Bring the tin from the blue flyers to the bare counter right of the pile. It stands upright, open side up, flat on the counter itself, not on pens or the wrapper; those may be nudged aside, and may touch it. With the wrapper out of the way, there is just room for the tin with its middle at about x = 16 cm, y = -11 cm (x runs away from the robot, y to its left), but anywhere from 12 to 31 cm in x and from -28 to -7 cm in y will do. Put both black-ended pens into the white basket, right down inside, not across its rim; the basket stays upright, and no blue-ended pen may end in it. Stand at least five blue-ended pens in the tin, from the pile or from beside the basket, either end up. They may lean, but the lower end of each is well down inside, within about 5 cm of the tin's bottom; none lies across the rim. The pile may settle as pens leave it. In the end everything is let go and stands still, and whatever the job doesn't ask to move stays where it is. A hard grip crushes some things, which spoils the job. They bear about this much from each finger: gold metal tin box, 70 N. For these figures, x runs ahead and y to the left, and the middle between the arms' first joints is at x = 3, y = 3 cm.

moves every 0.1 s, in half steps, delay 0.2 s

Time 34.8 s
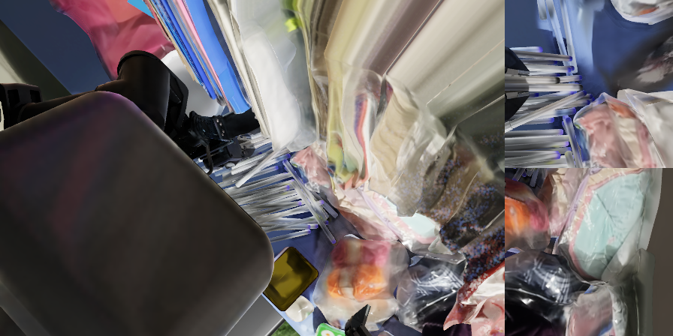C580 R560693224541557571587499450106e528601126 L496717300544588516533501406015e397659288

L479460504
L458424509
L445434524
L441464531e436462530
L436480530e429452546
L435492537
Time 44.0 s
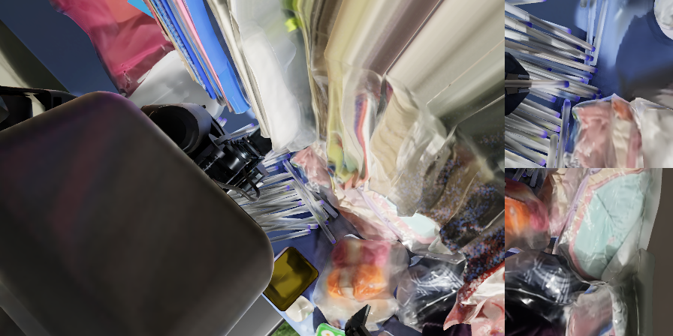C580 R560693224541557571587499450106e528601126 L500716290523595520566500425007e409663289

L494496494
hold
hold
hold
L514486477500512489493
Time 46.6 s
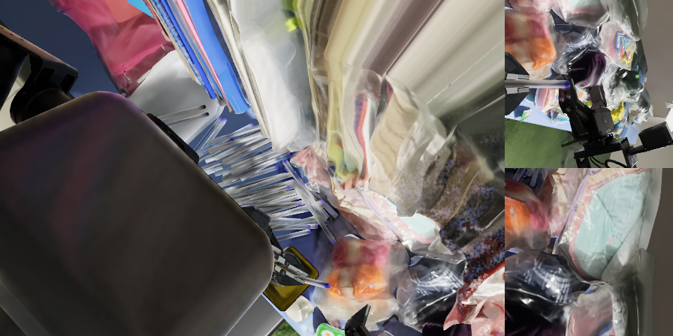C580 R560693224541557571587499450106e528601126 L518682237580535452455481412007e403655310

L491512472500528475493
L486524475500528475493
L480554492501524482493
L477566500500518486493
L480566506501514487493
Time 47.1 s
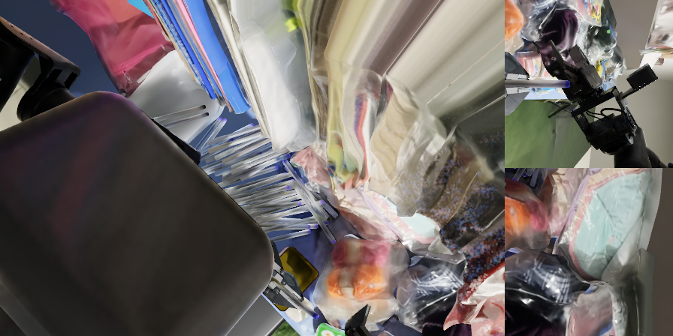C580 R560693224541557571587499450106e528601126 L516683230573517433434493426007e405655311

L483550503500512492493
L492542503501506496493
L499534501
L499528499
L497522497
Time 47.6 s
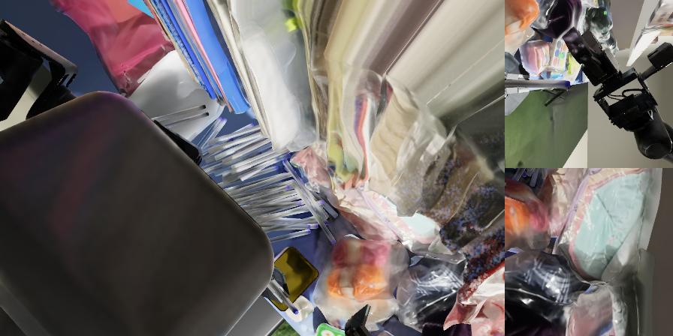C580 R560693224541557571587499450106e528601126 L512695231567511427426499432007e407656309

L499520499500502500493
L499516499
L499516499
L499514499501502499493
L497514497
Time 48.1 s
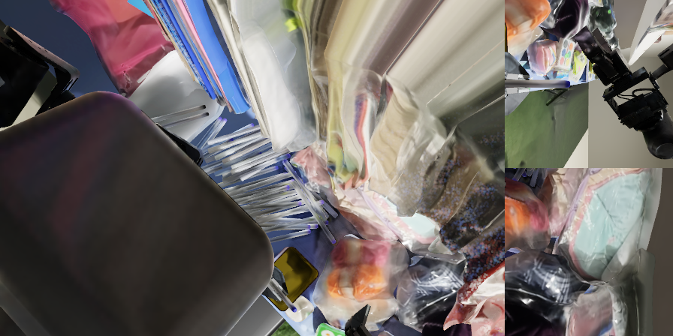C580 R560693224541557571587499450106e528601126 L512700232567511426426499433007e409657307

L499512499
L499506499
hold
hold
hold
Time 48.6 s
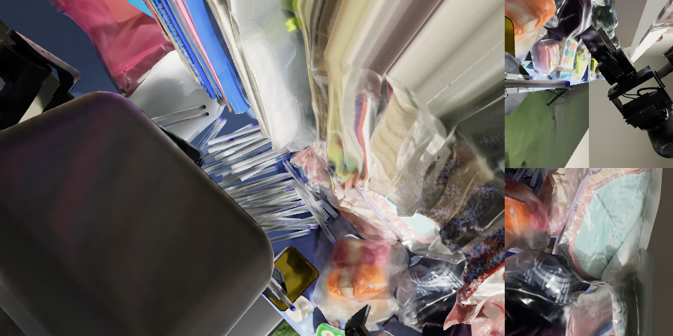C580 R560693224541557571587499450106e528601126 L512702232566511426426500433007e409658307

L499500499500502500532
L499500499500502500532
L500500500500500500526
L501500501500500500509
hold
hold
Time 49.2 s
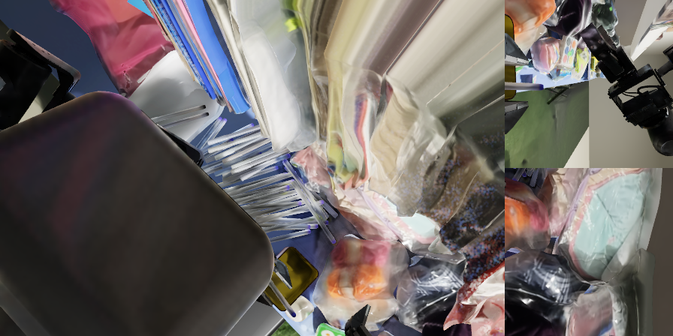C580 R560693224541557571587499450106e528601126 L511702231566511426425500434038e408657307

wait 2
L489490523503490511500
L478478545506480523500
L473476552506476525500
L482482550504476524500
L489494548504476527500
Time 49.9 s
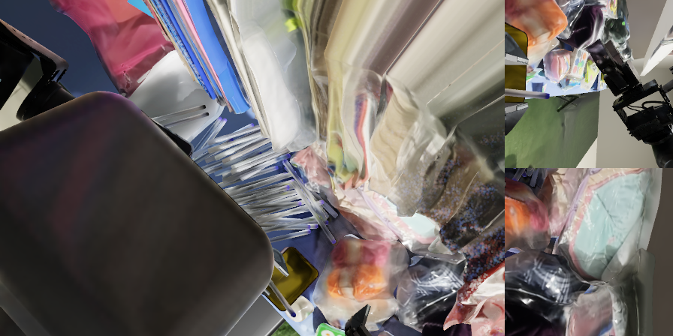C580 R560693224541557571587499450106e528601126 L509700239572523434434493425039e402653312

L492500548506476525500
L495500548506476525500
L495504548506476525500
L499502550507476524500
L497504548506476525500
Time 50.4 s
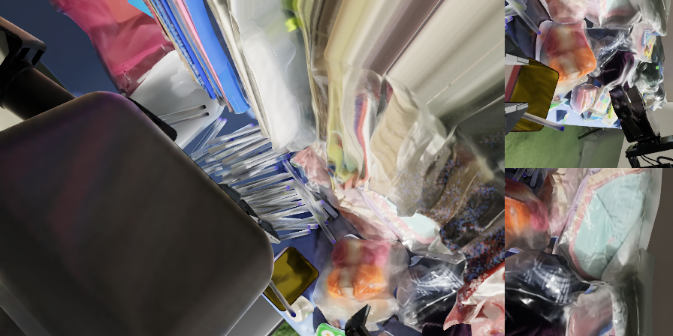C580 R560693224541557571587499450106e528601126 L507701250576542451453484413039e395648316

L499504550506476525500e494502492
L499504550507476527500e497506489
L500504548506474525500
L503504551506476523500
L503510551507476524500
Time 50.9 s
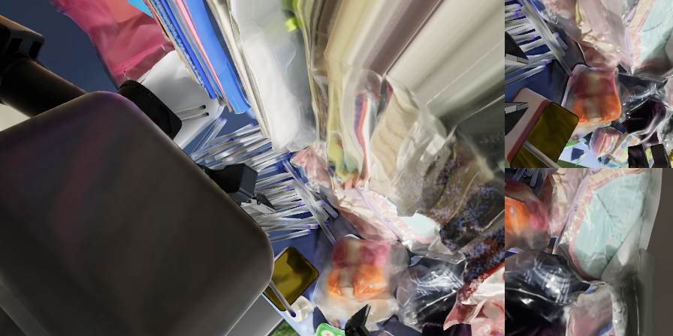C580 R560693224541557571587499450106e528601126 L506704263572563471479480404039e394648315

L504512552509476525500
L507516552507476524500
L507520558507474524500
L507524558506474525500
L509528557506474525500
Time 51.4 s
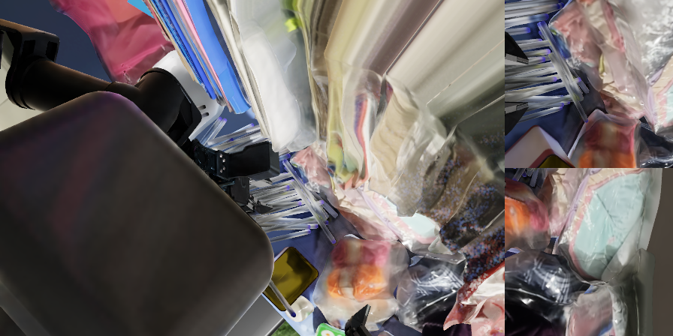C580 R560693224541557571587499450106e528601126 L506708276559580490504484401039e400652312

L510528555507476524500
L509524545506480520500
L507518535504484516500
L504510521503492508500e520512483
L503508517501494507500
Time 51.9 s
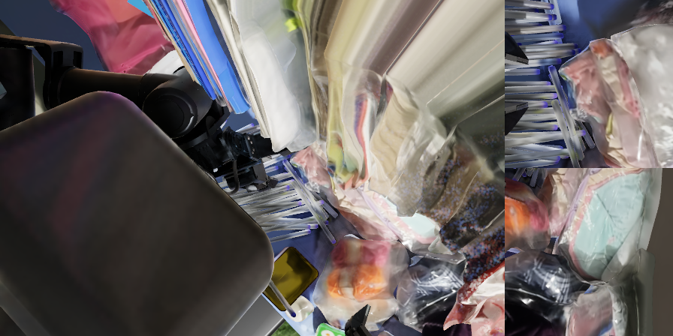C580 R560693224541557571587499450106e528601126 L507715288541591505527493404039e410658306

L500510517501492510500
L500512517501492510500
L504508516503494506500
L501506516503494506500
L501506513500494506500
